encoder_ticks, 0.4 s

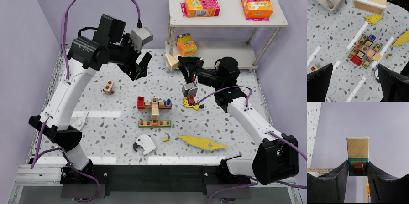R joints 16 75 54 17 -52 -89, 364 -90 332, 39 92 -4, 7 1 100, 31. L joints -32 98 126 -72 17 15, 314 65 362, 43 -61 -66, -81 -59 2, 80. Camera -170 15 961, 49 0 -87, 0 -100 1
2235,2897,2663,2246,1461,1031,31,1687,3166,3487,1225,2240,2214,80

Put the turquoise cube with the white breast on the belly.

2210,2983,2781,2050,1472,1160,0,1755,3150,3321,1328,2360,2330,81
